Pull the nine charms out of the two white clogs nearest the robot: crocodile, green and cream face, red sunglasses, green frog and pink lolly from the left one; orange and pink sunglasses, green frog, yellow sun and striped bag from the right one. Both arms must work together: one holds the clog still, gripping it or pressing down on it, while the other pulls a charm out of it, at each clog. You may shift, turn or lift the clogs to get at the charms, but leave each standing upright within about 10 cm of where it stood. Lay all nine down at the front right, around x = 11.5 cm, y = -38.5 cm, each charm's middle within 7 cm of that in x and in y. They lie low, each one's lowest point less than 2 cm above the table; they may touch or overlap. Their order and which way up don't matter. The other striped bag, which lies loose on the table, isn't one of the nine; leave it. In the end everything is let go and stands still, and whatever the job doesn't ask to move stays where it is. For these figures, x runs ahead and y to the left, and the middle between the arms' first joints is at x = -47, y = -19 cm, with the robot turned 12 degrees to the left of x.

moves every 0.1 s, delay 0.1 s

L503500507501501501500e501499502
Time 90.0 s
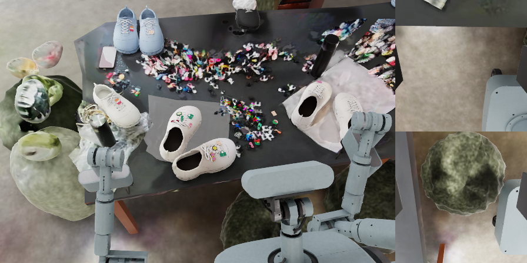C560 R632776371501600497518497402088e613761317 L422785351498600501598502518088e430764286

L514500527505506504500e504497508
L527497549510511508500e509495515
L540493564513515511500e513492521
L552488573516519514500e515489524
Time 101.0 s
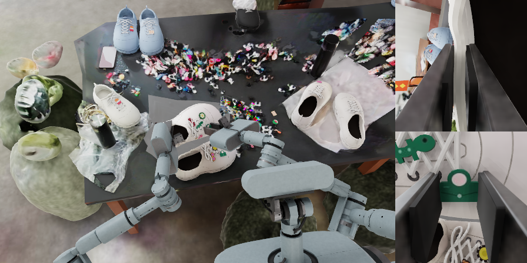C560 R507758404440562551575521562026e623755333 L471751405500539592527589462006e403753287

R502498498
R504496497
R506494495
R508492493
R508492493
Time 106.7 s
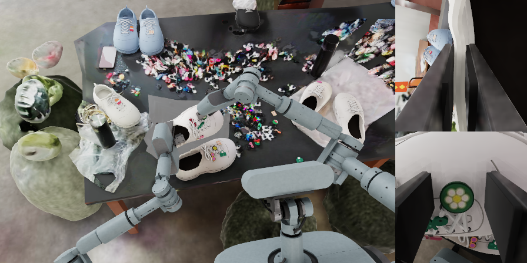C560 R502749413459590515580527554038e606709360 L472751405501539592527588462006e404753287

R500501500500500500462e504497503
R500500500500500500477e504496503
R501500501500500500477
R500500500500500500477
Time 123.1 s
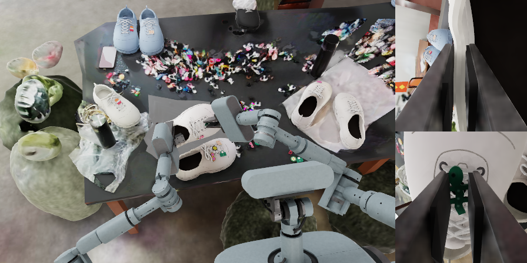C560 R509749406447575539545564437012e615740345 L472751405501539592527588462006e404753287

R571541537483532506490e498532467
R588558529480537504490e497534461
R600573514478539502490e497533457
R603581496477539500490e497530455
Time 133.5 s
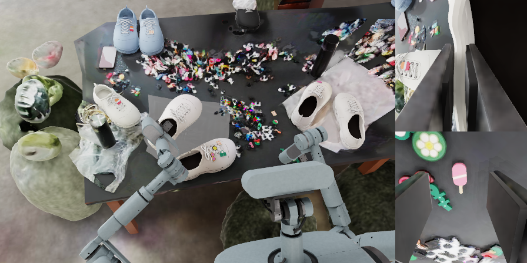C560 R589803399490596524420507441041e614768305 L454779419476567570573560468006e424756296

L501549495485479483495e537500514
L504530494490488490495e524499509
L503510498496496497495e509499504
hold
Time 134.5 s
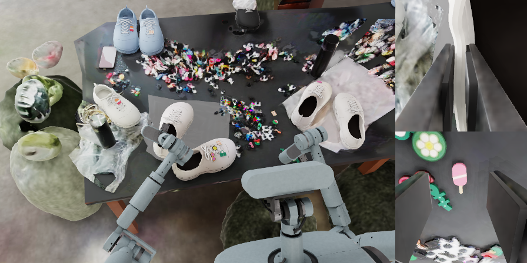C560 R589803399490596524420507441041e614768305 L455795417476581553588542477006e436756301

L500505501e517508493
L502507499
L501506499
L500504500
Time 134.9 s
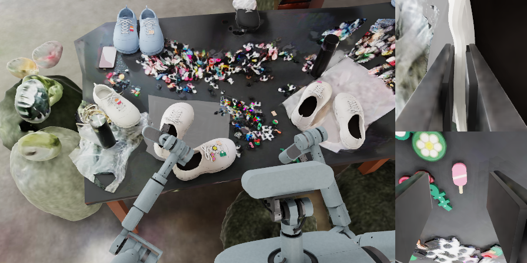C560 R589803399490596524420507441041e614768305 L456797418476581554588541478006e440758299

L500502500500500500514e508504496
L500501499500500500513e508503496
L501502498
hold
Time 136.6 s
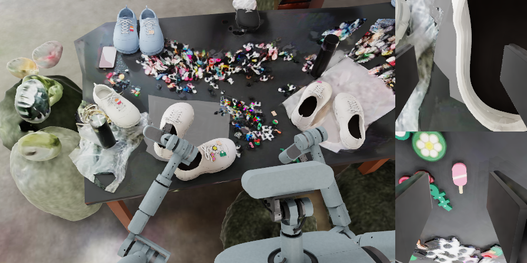C560 R589803399490596524420507441041e614768305 L459787413476581553588541477062e446760298

L503491499
L503488498
L504487498
L504487498
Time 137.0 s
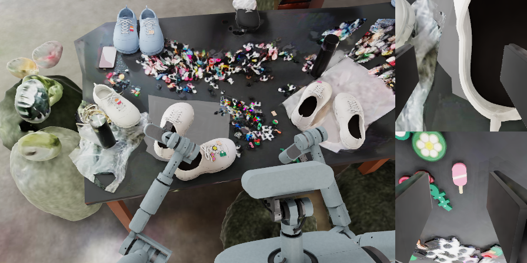C560 R589803399490596524420507441041e614768305 L460782412476581553588541477062e447759299

L504486498
L503490498
L502496500
L500500500
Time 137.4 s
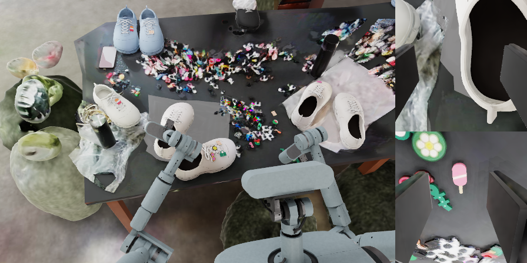C560 R589803399490596524420507441041e614768305 L461777411476581553588541477062e448758300

hold
hold
L502501499500502499500e497501498
L506504496499510499500e489505493
L511506490499519499500e478508487
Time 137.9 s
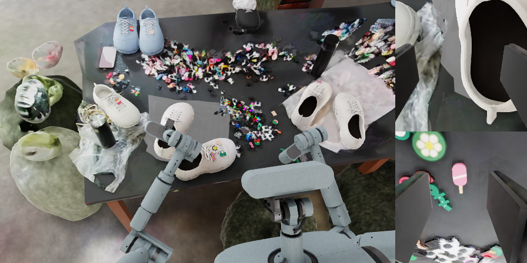C560 R589803399490596524420507441041e614768305 L462777411478581554587541474062e447758299

L517506484499525498500e469510481
L523505477500530498500e465509478
L527501471502532498500e462509475
L527497466503532498500e464506475
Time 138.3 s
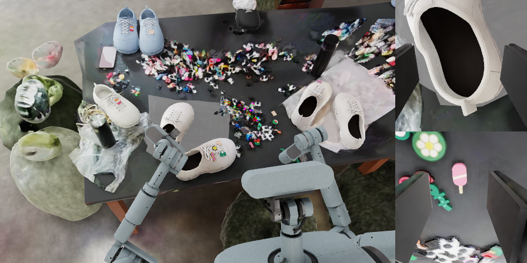C560 R589803399490596524420507441041e614768305 L474778402509581558566539436062e433762291

L525494465504528498500e468504477
L521494469503521499500e475502482
L513497480502513499500e485500489
L504499493501505499500e494500495
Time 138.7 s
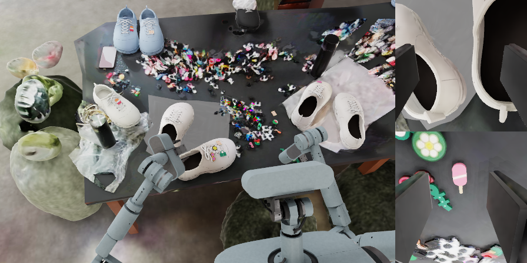C560 R589803399490596524420507441041e614768305 L482776390529578556544541420062e423763284

L500500498
hold
hold
hold
L500506501500500500476
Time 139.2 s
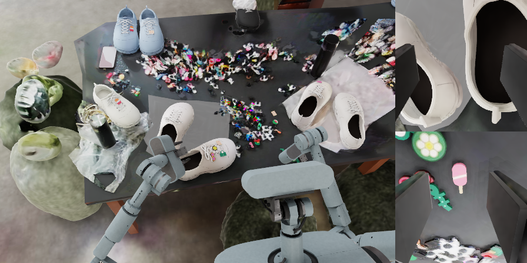C560 R589803399490596524420507441041e614768305 L483776389531577555542541419062e422764283

L500512503500500500476
L500514503500500500492
L500514504e510506494
L500514503e512507494
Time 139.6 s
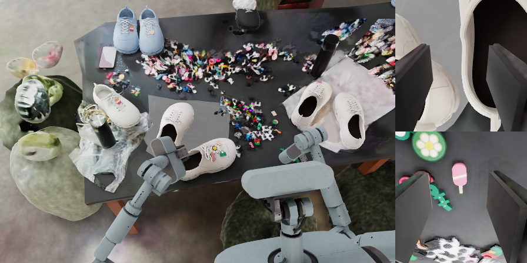C560 R589803399490596524420507441041e614768305 L484780390531577555541541419040e422764281

L501512502
L500512503
L500513504
L500513504
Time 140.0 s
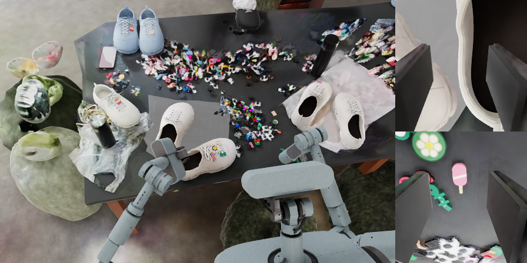C560 R589803399490596524420507441041e614768305 L484786392531577555541541419040e425766279

L501513503e509504496
L501514503e511505496
L501512503
L502510504499500500494
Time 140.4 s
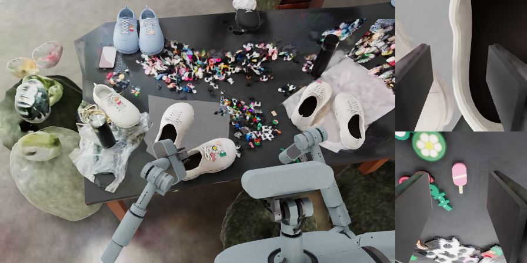C560 R589803399490596524420507441041e614768305 L484791393531577555541541419040e427768277

L504509506500500500494
L505508507
L504508505
L503507505e511502501
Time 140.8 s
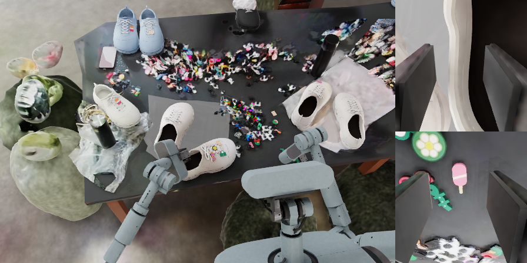C560 R589803399490596524420507441041e614768305 L485796396531577555542541419035e429768278

L503505504e512502501
L502504503500500500482
L499506502500500500482
L499504501500500500477
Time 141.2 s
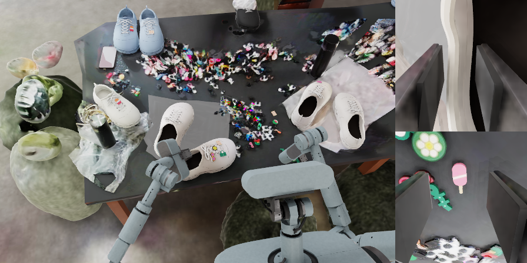C560 R589803399490596524420507441041e614768305 L487798398531577555541541419021e432768278

L500501500499500500481
L500500500500500500492
L500500500500500501492
L500501499500500500492
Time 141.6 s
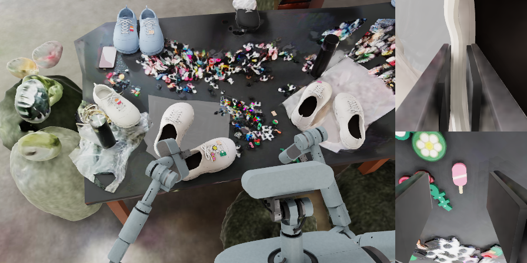C560 R589803399490596524420507441041e614768305 L486798398531577555542541419009e432768278

L500494499
L499489497
L500486498
L500486498e508500503
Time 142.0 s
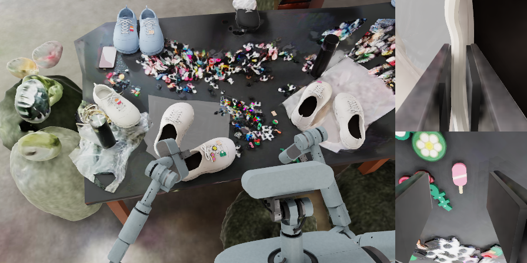C560 R589803399490596524420507441041e614768305 L486796397531578555541541419008e432768278

L500490498e509501501
L501495500
hold
hold
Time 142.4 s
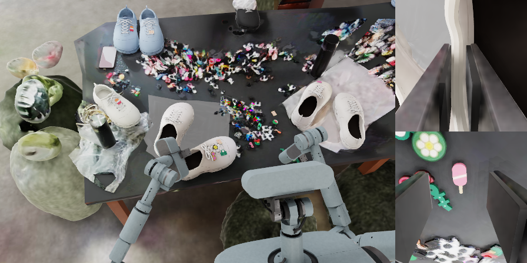C560 R589803399490596524420507441041e614768305 L486792396531578555540541418008e433768278

hold
L501490503505500503493e496499500
L506467507516502508493e487499496
L516450505524504510493e481499493
L517459499519504507493e484500493
L509484496508503502493e493500496
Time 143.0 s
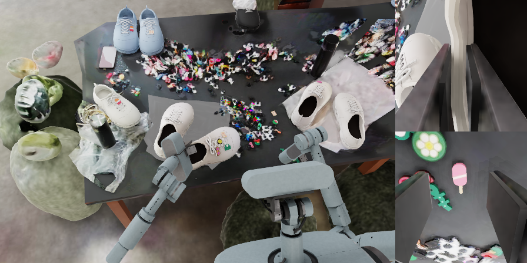C560 R589803399490596524420507441041e614768305 L491777399526565572533564431008e429768277

L501498498
hold
hold
hold
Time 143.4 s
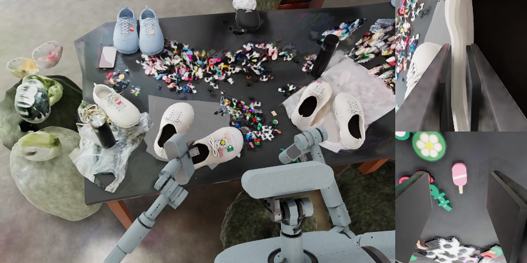C560 R589803399490596524420506441041e614768306 L492775398527562574531567433008e427768276

hold
R499499501500499500500e500500501
R497497503501496499500e501500502
R494494505503492499500e502500503
R491491506504488498500e504500504
R489489508505485497500e505499506
R486486510507482497500e505499506
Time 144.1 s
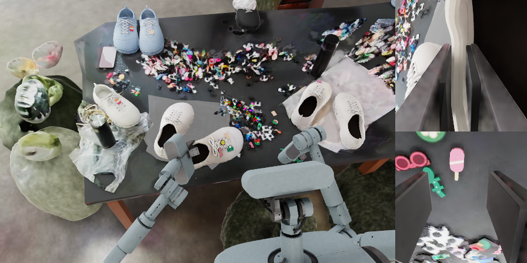C560 R586801401489596527430511430041e615767307 L492775398527562574531567433008e427768276

R483484510508480497500e506499507
R481482509508477496500e507498509
R479481509509474495500e508498510
R477480508511473494500e508498510
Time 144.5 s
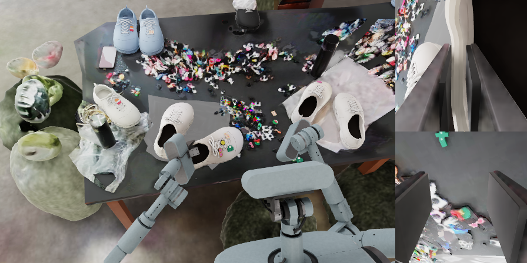C560 R578794405483593533458524413041e618767311 L492775398527562574531567433008e427768276

R475479506511472493500e509498511
R473479504511470492500e509497512
R473479503512469492500e509497512
R473480500513469491500e510497511
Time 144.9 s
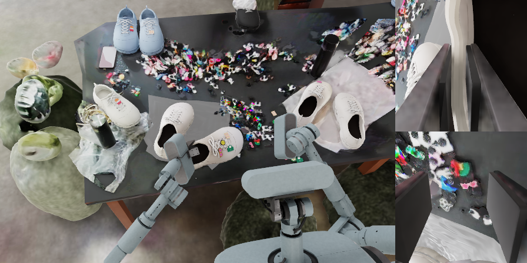C560 R565784408475588540510544411041e622765316 L492775398527562574531567433008e427768276

R472481497513469491500e510496511
R472483494513468490500e509496512
R473484492513469490500e509495512
R473486490513470490500e509495511
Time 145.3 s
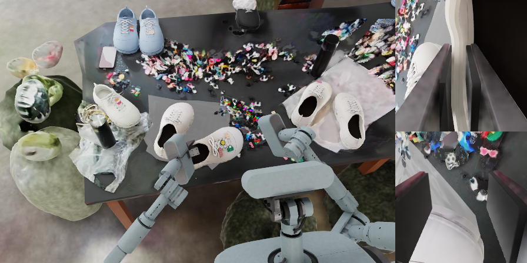C560 R554777406468584543551554433041e625764320 L492775398527562574531567433008e427768276

R475488489513470490500e509495511
R476490486513471490500e509495511
R478491485512473490500e508495510
R480493485511474491500e507495510
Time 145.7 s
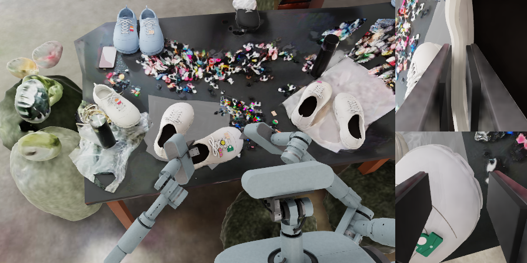C560 R542772400460581543581553475041e629762325 L492775398527562574531567433008e427768276

R482495485511476492500e508496508
R484497485510478492500e507496507
R486497485509480493500e506496507
R489498487508483494500e506496506
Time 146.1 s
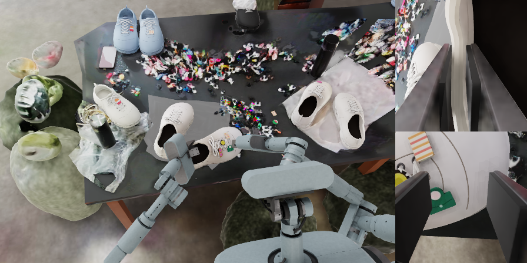C560 R534770393455580540589543515041e632760329 L492775398527562574531567433008e427768276

R491499488507486495500e505497505
R493500491505489496500e503498504
R495500493504492497500e502498503
R497499496502495498500e502499502
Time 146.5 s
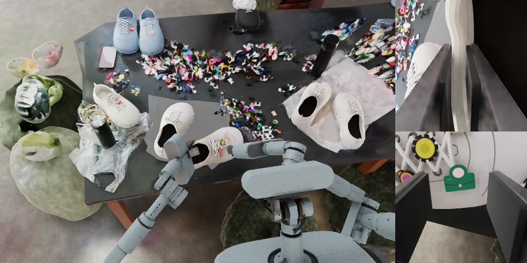C560 R531769389453579538587534537041e634759331 L492775398527562574531567433008e427768276

Re500500500
hold
hold
hold
